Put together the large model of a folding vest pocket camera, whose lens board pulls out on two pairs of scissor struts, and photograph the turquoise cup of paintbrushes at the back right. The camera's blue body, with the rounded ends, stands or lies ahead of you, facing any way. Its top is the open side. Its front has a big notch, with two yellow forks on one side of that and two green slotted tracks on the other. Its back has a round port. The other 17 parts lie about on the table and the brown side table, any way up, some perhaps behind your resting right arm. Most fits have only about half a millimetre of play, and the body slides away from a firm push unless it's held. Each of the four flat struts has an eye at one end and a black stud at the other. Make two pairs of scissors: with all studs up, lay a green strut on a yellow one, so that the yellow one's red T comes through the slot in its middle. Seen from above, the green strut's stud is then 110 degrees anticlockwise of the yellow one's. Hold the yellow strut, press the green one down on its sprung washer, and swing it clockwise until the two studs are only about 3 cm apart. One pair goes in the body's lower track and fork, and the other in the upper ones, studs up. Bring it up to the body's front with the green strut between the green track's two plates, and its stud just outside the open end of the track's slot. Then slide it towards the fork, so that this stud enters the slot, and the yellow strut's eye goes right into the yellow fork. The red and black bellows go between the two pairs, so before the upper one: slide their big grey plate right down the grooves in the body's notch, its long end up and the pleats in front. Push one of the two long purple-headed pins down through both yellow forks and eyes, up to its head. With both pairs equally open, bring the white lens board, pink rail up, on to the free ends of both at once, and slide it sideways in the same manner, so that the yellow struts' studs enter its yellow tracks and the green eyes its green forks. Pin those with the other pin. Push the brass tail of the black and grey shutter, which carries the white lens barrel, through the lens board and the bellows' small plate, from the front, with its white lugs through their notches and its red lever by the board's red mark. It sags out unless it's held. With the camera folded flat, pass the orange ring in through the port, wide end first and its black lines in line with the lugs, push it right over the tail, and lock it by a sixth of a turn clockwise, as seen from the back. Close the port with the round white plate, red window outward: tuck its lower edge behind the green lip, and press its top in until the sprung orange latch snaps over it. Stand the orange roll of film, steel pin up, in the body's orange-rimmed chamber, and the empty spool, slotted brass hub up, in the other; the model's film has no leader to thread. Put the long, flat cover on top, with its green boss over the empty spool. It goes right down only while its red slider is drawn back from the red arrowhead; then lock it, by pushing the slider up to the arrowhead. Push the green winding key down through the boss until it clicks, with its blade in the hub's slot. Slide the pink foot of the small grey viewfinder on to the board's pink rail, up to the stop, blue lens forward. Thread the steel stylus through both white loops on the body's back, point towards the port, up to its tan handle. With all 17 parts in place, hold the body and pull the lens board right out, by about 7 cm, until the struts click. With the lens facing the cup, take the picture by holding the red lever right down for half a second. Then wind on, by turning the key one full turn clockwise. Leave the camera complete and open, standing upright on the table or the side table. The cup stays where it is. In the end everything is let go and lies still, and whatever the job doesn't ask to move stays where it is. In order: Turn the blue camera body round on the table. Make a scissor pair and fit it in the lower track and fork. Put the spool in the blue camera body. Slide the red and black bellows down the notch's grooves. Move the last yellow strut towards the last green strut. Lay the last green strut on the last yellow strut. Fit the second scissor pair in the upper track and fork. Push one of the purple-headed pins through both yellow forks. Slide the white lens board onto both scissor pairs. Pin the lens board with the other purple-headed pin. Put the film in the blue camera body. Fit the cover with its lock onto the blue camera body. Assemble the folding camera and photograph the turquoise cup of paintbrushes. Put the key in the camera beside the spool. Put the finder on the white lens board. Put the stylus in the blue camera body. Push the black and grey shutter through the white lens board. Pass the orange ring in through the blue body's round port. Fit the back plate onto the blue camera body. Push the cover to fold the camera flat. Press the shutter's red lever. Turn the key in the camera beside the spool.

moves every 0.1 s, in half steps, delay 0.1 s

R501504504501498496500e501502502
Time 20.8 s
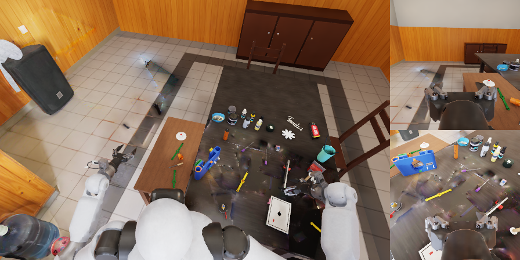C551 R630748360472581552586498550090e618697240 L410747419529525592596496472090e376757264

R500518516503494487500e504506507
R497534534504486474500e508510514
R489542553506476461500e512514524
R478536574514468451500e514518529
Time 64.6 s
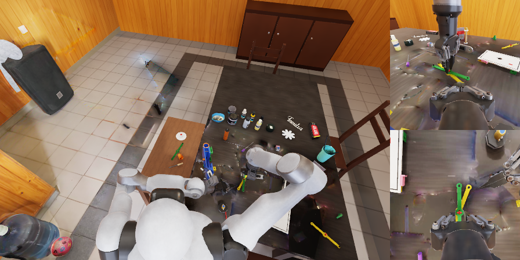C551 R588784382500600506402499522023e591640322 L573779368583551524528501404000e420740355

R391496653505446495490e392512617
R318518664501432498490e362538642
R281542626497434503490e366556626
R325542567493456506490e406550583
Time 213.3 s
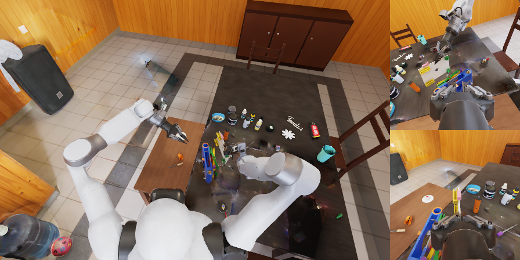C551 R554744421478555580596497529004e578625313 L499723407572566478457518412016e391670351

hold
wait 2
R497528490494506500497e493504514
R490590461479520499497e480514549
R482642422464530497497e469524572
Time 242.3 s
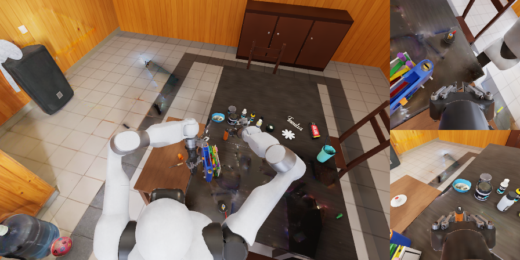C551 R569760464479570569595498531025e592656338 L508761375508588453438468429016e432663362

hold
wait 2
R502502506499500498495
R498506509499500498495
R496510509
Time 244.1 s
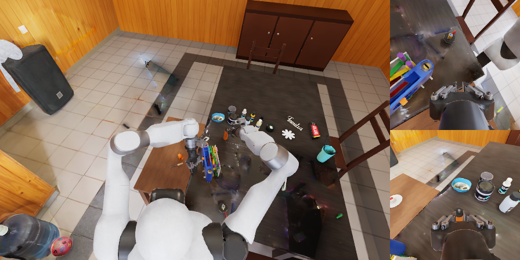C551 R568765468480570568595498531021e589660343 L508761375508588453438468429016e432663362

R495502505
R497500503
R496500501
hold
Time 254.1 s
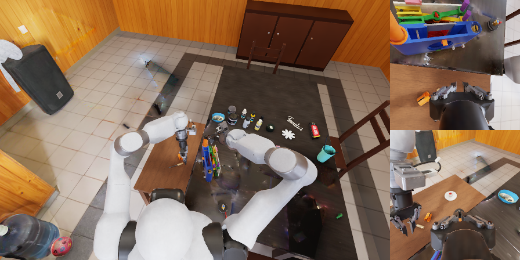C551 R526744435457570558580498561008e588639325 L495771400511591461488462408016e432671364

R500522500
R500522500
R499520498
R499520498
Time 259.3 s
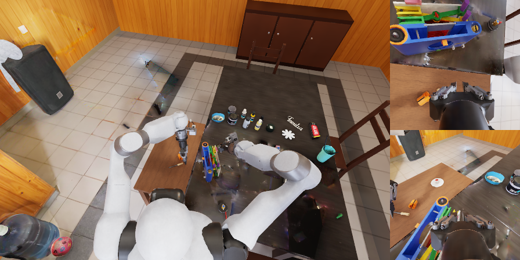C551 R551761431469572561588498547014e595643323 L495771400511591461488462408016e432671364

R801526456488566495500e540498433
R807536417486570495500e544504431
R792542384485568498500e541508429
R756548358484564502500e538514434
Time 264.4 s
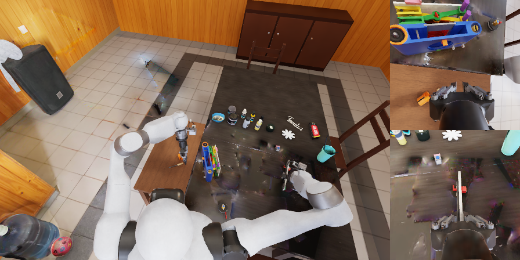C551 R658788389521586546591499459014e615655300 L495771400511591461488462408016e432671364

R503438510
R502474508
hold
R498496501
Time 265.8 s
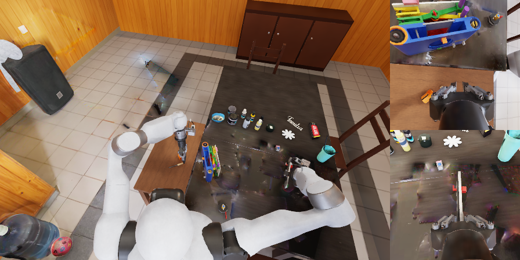C551 R658780389521586546591499459014e612650299 L492771404509594468479470407016e428669363

L475430546551562482500e413446461
L496404538558572478500e402444449
L522380519559580474500e397446438
L543362491559584474500e399452431
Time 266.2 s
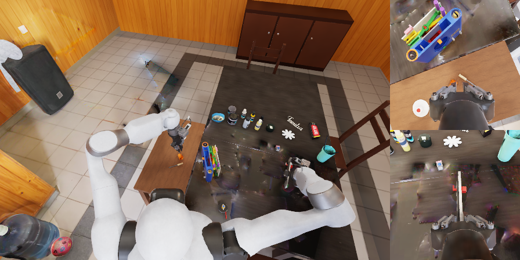C551 R658780389521586546591499459014e612650299 L487755415515599502437511423016e411659355

L552358461558584478500e404462428
L553366434553580482500e415472427
L547390419542568487500e429482436
L531420423531552492500e447490450
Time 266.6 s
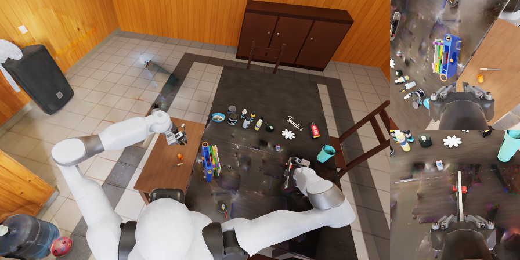C551 R658780389521586546591499459014e612650299 L497728408537589525412543479016e393652342

L519452447519532495500e467494467
L506482476508512498500e486498485
L502496491
hold
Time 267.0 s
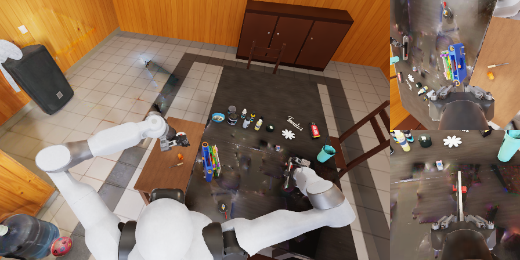C551 R658780389521586546591499459014e612650299 L500720400545585527411546502016e387650336

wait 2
R492492510501496498490e496496501
R469464539504484493490e488484501
R434426578509468487490e476466502
R395388611516454481490e463450501
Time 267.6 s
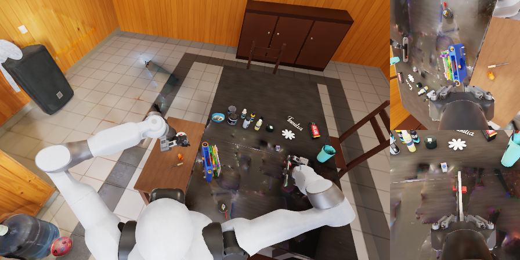C551 R654775394521585549594496467014e610648299 L500720400545585527411546502016e387650336

R355364623518442475490e450440499
R315348621517430469490e439432495
R281338610517420462490e429428490
R253342584517414456490e419426484
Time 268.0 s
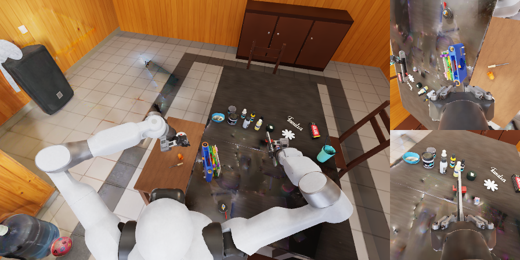C551 R623747418512575565597477509014e599635298 L500720400545585527411546502016e387650336

R234360550516410452490e409428478
R227388510511410447490e404434474
R239420474507412442490e403440468
R258452446506414443490e402450464
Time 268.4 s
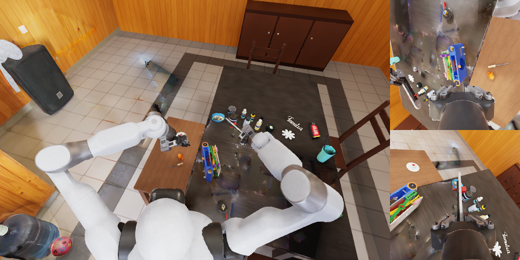C551 R572720425494568573559444557014e581621294 L500720400545585527411546502016e387650336

R292484425501420442490e405458463
R331508414500430444490e412468465
R368524415499440451490e421476467
R405532424497452457490e435484474
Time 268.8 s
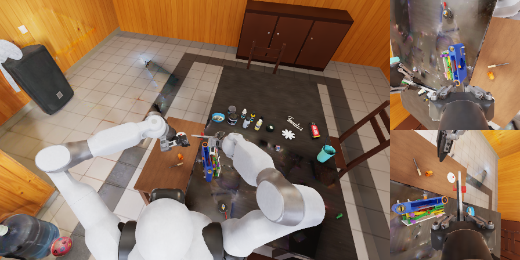C551 R532717411484572568496431572014e562613287 L500720400545585527411546502016e387650336

R439528440496464468490e453490479
R466518464497478482490e474496486
R486506485500492494490e490498494
R495502497
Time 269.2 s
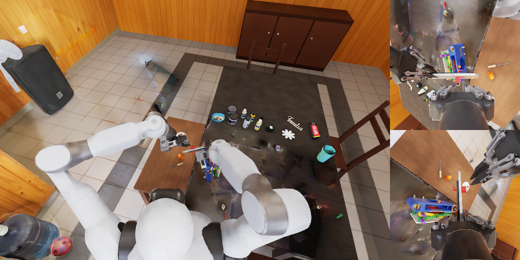C551 R522722401484576563467436570014e553611283 L500720400545585527411546502016e387650336

hold
hold
hold
L508516506500500500510
L515528509500500500510
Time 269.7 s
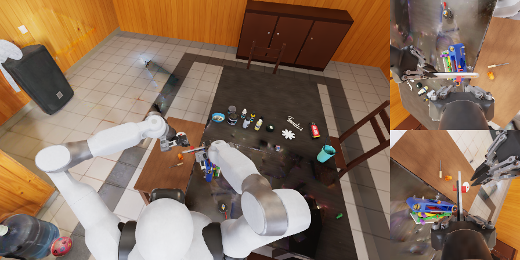C551 R521722400484576563467436569014e553611283 L500720400545585528411546502018e387650336

L517534508498502501508
L510526506
L506520507
L506518507
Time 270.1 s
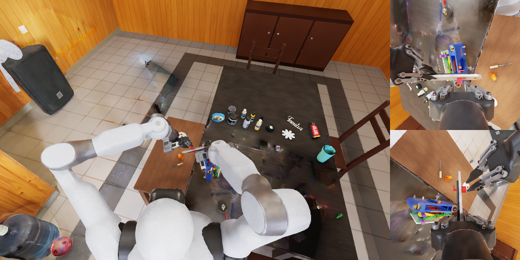C551 R521722400484576563467436569014e553611283 L503724401545585527411546503027e389652339

L506520507
L508518506
L506518507
L506518507
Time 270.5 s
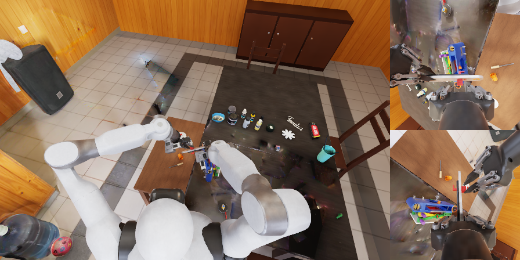C551 R521722400484576563467436569014e553611283 L505727402545585527411546503027e390652340

L503514505
L502508501
L501504502
L501504502
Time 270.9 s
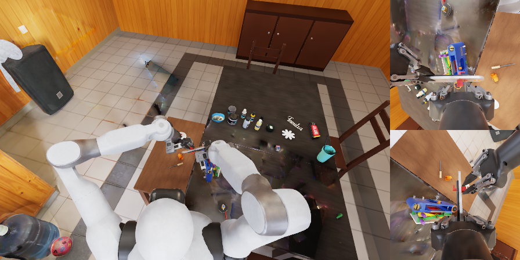C551 R521722400484576563467436569014e553611283 L505729403545585527411546503027e391653341

L501504502
L501504502
L499504502
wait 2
L500502500501500502472
L500502500501500502472
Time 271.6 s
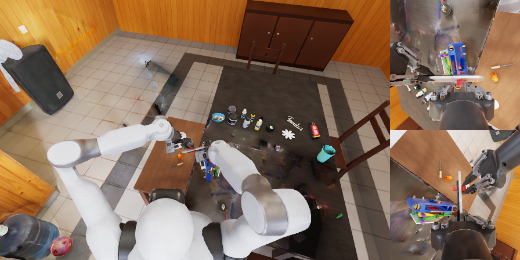C551 R521722400484576563467436569014e553611283 L505729403545585527411546502022e391653341

L500500500500500500482
L500500500500500500484
L500500500500500500484
L500500500500500500484
L504496501
L510494499
L510494499
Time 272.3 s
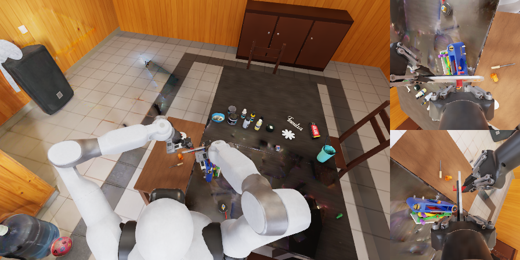C551 R521722400484576563467436569014e553611283 L506729403545585527411546502016e392652342

L512494499
L515492500
L512492499
L506496500
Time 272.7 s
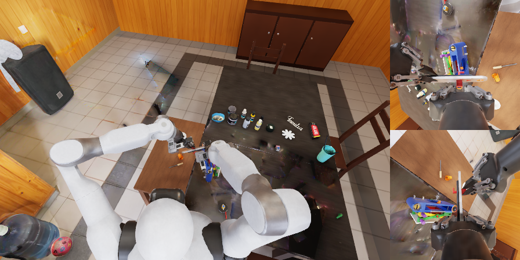C551 R521722400484576563467436569014e553611283 L508728403545585527411546502016e393652342

hold
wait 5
R499498498500500500514
R499498498500500500514
R501498498500500500512e534506503
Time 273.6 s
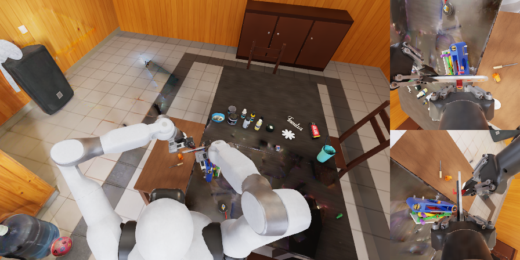C551 R521722400484576563467436569023e554611283 L508728403545585527411546502016e394652342

R504502499e535506507
R507474473
R516446450
R512456466e540512440
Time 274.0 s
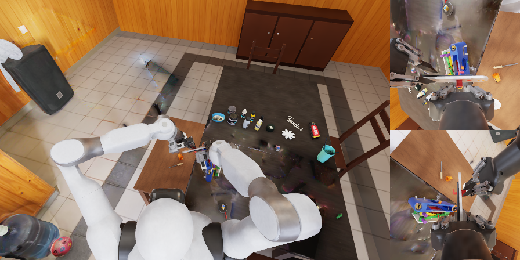C551 R522718397484576562467436569026e559612280 L508728403545585527411546502016e394652342

R505486488e531508486
R501504496
R503506497
R506506498
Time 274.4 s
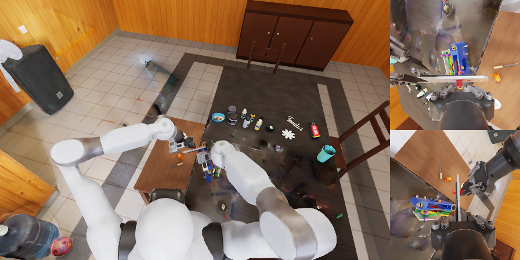C551 R522714394483576563467435569026e563613273 L508728403545585527411546502016e394652342

R504504499
R504504499
hold
hold
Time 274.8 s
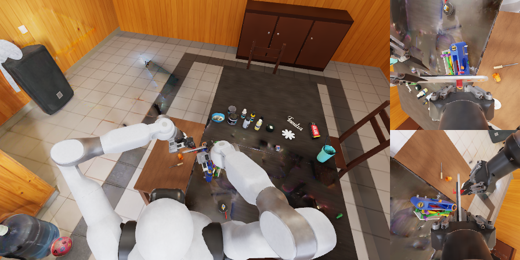C551 R523715394484576563467436569026e563613273 L508728403545585527411546502016e394652342

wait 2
R511522480490506494500e484496502
R536564435468520481500e453488508
R551588394451528472500e427484513
R539568405459522478500e437488512
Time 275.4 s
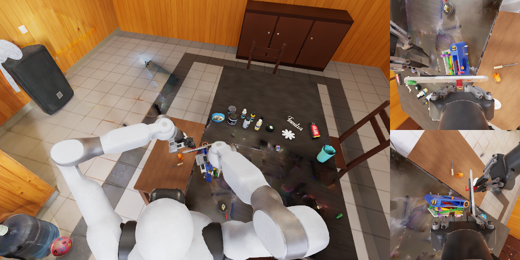C551 R528723385497586551470450581026e558612274 L508728403545585527411546502016e394652342

R515528457483510490500e469496506
R502504491
hold
hold
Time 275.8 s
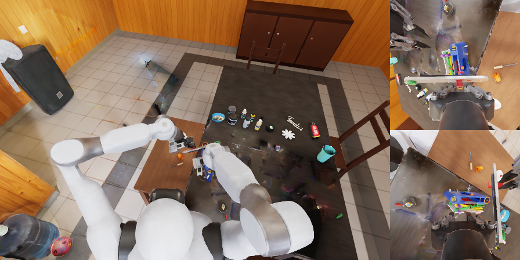C551 R532730376506592540473463589026e551611278 L508728403545585527411546502016e394652342

hold
R525512533503504495500e494498533
R586542599511510487500e488500603
R641572641515514477500e484510657
R630570608509510479500e486518636
R566538545504504491500e493512566
